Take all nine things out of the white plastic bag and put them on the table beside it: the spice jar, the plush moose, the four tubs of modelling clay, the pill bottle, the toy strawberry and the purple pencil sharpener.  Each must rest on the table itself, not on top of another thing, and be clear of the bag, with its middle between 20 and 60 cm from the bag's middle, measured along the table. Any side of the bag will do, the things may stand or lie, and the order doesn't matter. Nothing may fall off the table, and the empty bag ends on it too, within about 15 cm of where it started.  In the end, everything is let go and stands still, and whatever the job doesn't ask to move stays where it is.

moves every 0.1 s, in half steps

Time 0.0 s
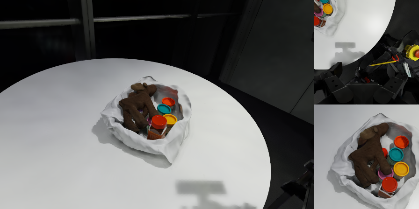C536 R582514323501600501600499506085

R479508513500498500500
R460518525500496500500
R421536548500488500491
R398546562500482500491
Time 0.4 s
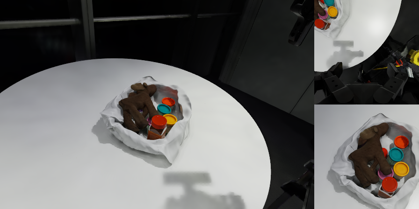C536 R573517329501600501599499511080

R379554575498476501485
R379554575498474501494
R379558575498472501488
R377560575500470500494
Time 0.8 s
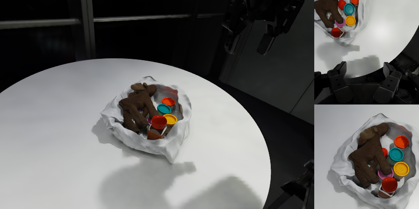C536 R552527343500600501596500527067

R379566575499470498488
R380568572497468499494
R385576568497470499488
R387582568498470501493
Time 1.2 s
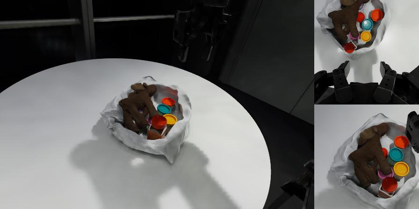C536 R530539357500600500590500544055

R394594563500476500488
R399602560500478500494
R419618547498486501495
R434626538498490501500
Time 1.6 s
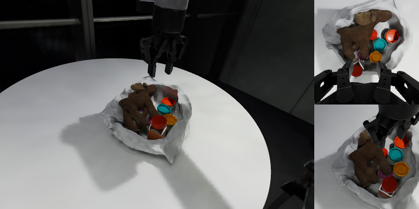C536 R514557367500600500584500555046

R464610520
R483588505
R499546496
R501524496
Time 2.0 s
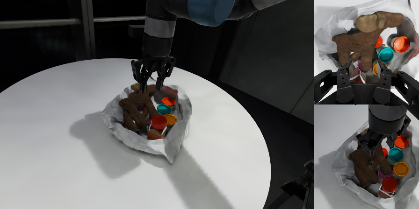C536 R510570369499600500583500556046

R501506496
R501506496
R501506496
R501504497
R501504497
hold
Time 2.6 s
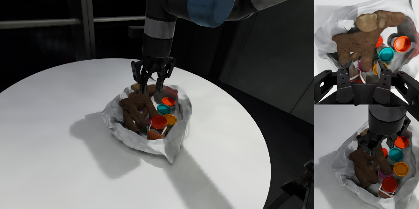C536 R510571369500600500583500556046

hold
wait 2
R504520499
R508540499
R508554499
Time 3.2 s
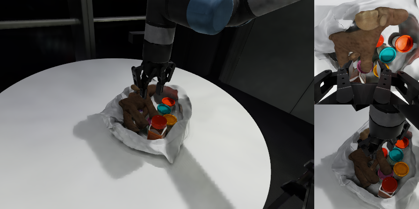C536 R511575368500600500583500556046

R505552503500502500500
R503542503
R503534503
R503526503
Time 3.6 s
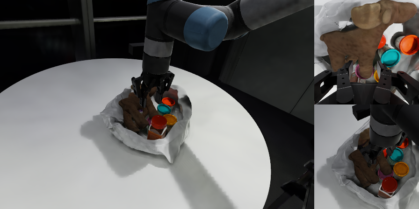C536 R511583368500600500583500556046

R503526503
R503526503
R503526503
R501518504500500500460
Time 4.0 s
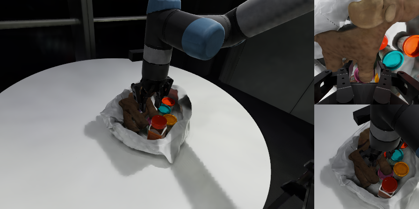C536 R511587368500600500583500556046

R501508504500500500460
R501500504500502500460
R501498504500502500469
R501498504500502500472
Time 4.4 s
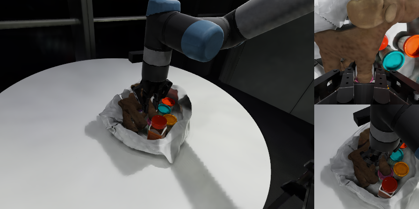C536 R511588368500600500583500555027

R501498504500500500473
R501500502500500500473
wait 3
R500478500
R499456498
R482416485
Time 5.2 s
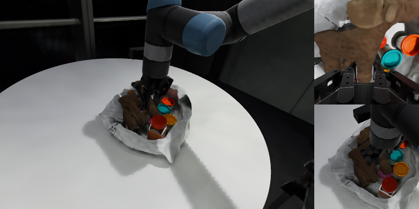C536 R511584368500600499583500555026

R466390473
R429402441496500495490
R405430419493500492490
R382478399491500486490
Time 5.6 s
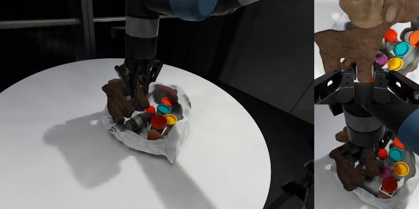C536 R499569358504600496584499555026

R381502397491500484490
R380526394488498483490
R382530395486498483490
R385538396486498483490
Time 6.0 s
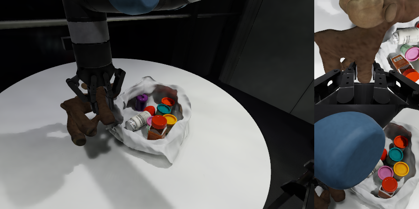C536 R478573340514598489583494555026

R385544396488500483490
R391562403489500487490
R397576407492500488490
R431584436494500494490
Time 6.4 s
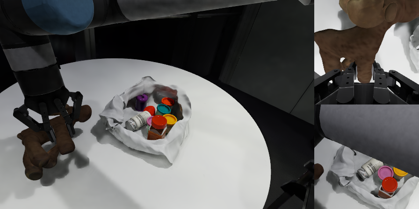C536 R459584324523596483583491556026

R459582458
R488558483
R494538489
R500516494500498500525
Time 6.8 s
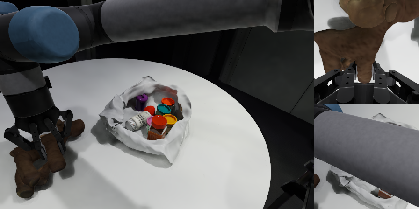C536 R456593321523596482583491555026

R500510494500498500525
R500504494500498500525
R500504494499500498517
R500504494499500498505
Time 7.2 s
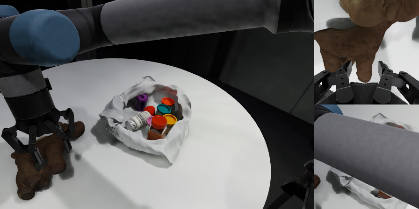C536 R456594321523596482583490556050

R498502494
hold
hold
hold
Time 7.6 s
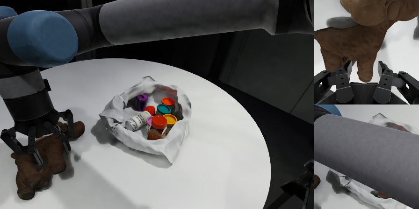C536 R456594320524595482582490556050

hold
R495478504
R490458509
R510424524501498502500
R534404540502496506500
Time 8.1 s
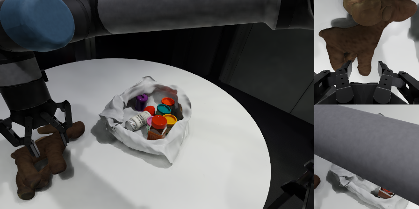C536 R456586322524595482582490556050

R578410553505490509500
R602428557508488512500
R623452557509484516506
R625462556511482520506
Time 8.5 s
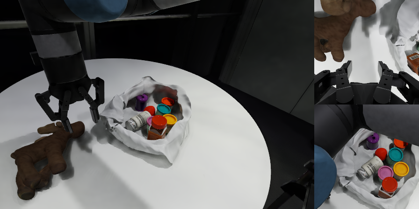C536 R474575331518598488578494563053

R629472555511480520507
R631474555512480519500
R633478554511480520500
R633480554510480518500
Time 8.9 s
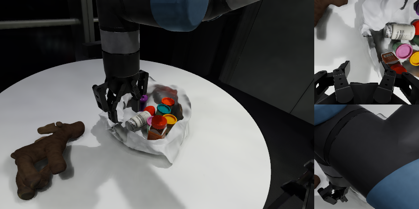C536 R498572340507600496569498572057

R630488553509484516500
R625498550508488512500
R584518534505494509500
R544534519
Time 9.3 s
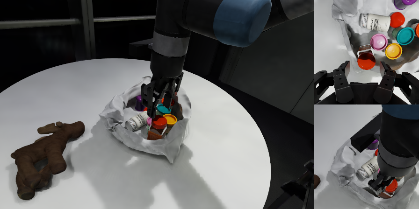C536 R517574347500600500564500577057

R511526507
R506512504
R503498503
hold
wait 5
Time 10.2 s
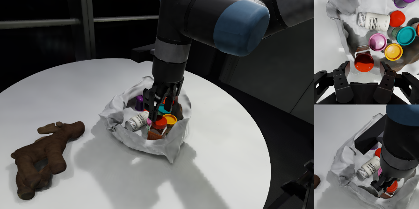C536 R518576348500600500564500577057

hold
R499506498
R496512495
R496516495
R497518497
R499520498
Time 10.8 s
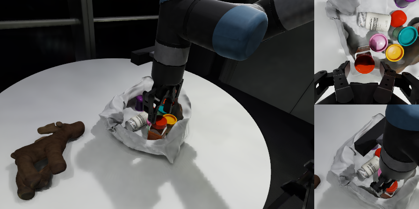C536 R517578348500600500564500577057

R499522498
R499522496
R499522496
R499522498
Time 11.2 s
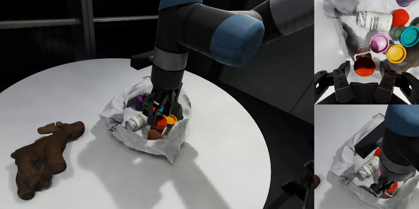C536 R517581348500600500564500577057

R499522498
R499516498499500498460
R501512496499500498460
R499508496499500498460
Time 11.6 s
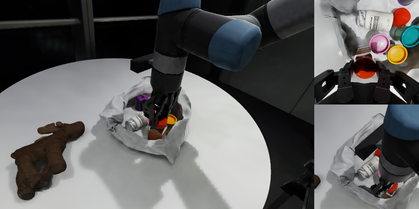C536 R517583348500600500564500577041

R499506496500500500460
R499506496500500500460
R499506496498498501460
R499506496
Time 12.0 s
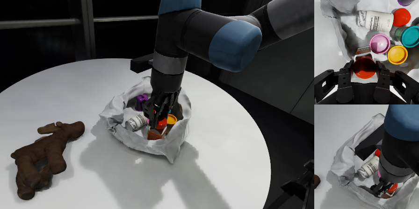C536 R517583348499600500564500577041

R499506496
R501506497
R501506497
R501506497
R496488501
R494472506
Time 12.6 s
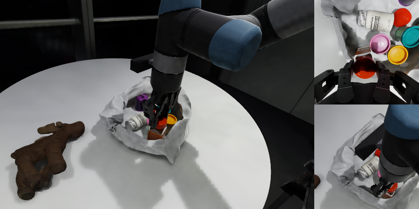C536 R517582348500600500564500577041

R496444506
R497428503
R501394496
R501372491503496501490
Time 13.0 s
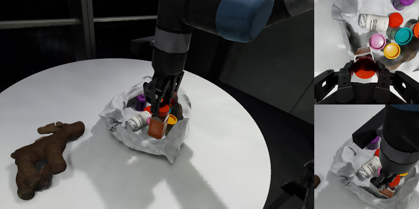C536 R517568348500600499563501577041

R515384449503488501490
R528412411503482501490
R540466376501476502490
R544496370501476502490
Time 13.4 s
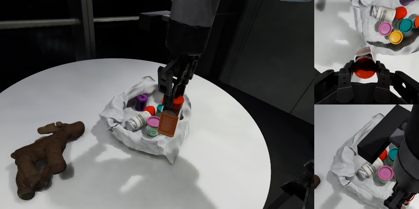C536 R523556332500600500555500584041

R543540371500474500490
R541556378502476499490
R530590404500482500490
R525606427501488502490
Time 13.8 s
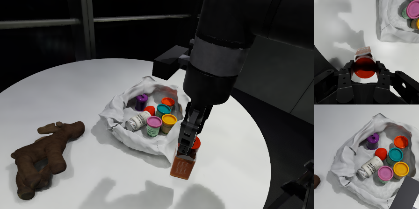C536 R530568312500600500543500590041

R511602463
R504582480
R499550496
R499534496
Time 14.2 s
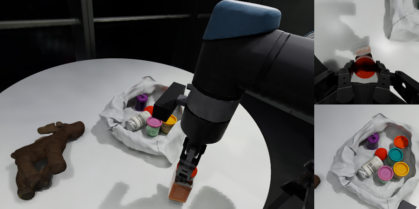C536 R531581309499600500542501591041

R499514498500500500522
R499508498500500500522
R499502498500500500522
R497502499500498500516
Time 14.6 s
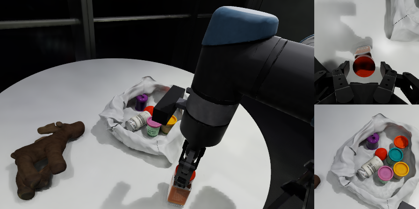C536 R531582308499600500542501591061

R497500499
hold
hold
hold
R501476502
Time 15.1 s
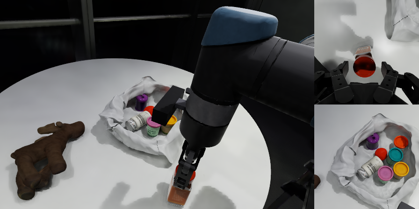C536 R531582308499600499541501591063

R501452502
R489418531499498498500
R477404560499496498500
R462426605500488494500
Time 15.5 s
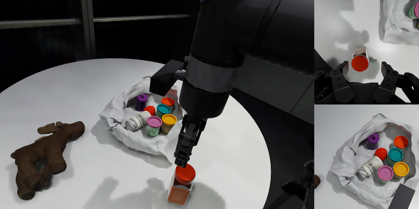C536 R529569315501600499539501592063

R456462625499480490500
R450502640498474486500
R452520639496472487500
R455540636498472486500
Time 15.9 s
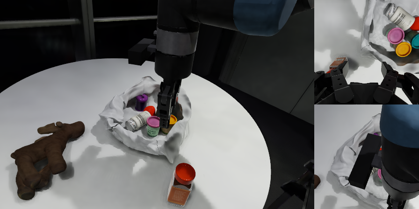C536 R520569338508600498524500597063

R457548636498472486500
R466572618498480488500
R476590602497486490500
R494588559499494496500
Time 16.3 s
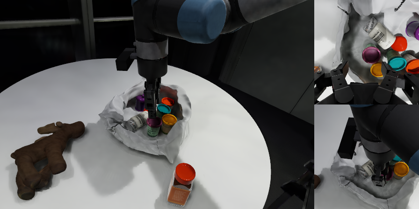C536 R513582358515599498512500599063

R505574528
R509540503
R506520504
R503502503
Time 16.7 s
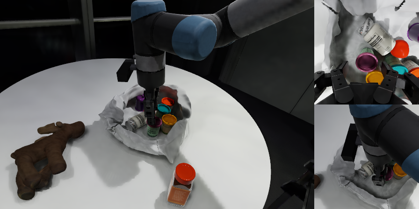C536 R514588360515599499511500599063

R503502503
R505502503
R505502503
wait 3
R501506502
R501510502
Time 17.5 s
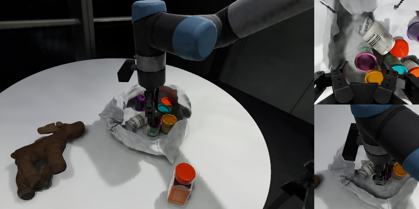C536 R514589360515599498512500599063

R503516501
R503518501
R504520501
R503520501
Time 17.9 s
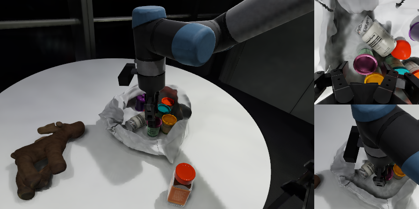C536 R515592360515599499512500599063

R504518499
R504520499
R504520499
R504520501
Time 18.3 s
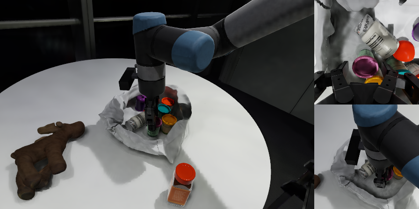C536 R515595360515599499512500599063

R502514499500500500460
R502508499500500500460
R500504500500500500460
R502502499500500500460
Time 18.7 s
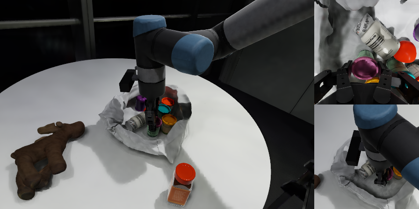C536 R515596360515599499512500599047

R502502499499500498460
R502502499499500498460
hold
hold
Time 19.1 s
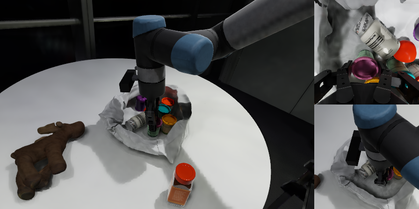C536 R516596361516599498512500599047

hold
R499482498
R499462498
R498422486
R495396477
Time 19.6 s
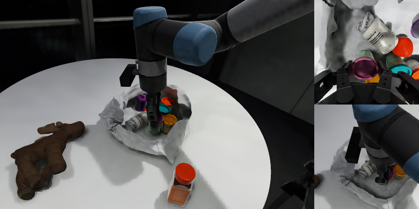C536 R516589359517599498512500599047

R487386441501490504490
R483394415501482504490
R480424380501470504490
R479446368503466501490
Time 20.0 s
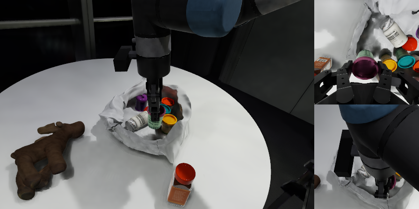C536 R514573343516599500500500600047

R479478357502462499490
R478488358502462499490
R481520363501464502490
R481540368501468502490
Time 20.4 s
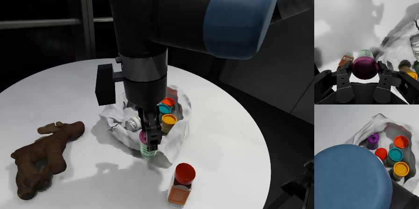C536 R511574318515599504477500597047

R484578398501478502490
R486600423500486500490
R494600462501494502490
R496580480
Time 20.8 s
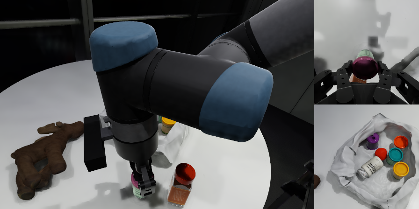C536 R509591306515599505469499595047

R498546494
R499530496
R499510496500500500522
R499506496500500500522
